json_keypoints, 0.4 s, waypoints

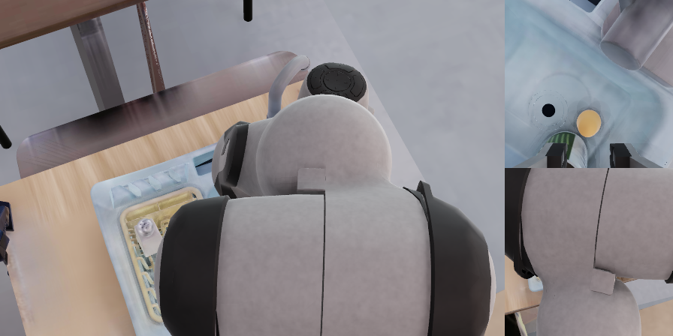R 399 -209 112, 0 0 -100, 57 -82 0, 31. Camera 18 50 1107, 40 -16 -90, -38 -93 0
{"arm": {"points": [399.0, -208.9, 232.2, 384.2, -187.9, 112.3, 413.4, -229.6, 112.1]}}

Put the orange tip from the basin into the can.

{"arm": {"points": [399.3, -208.4, 184.2, 384.5, -187.5, 64.3, 413.7, -229.1, 64.1]}}
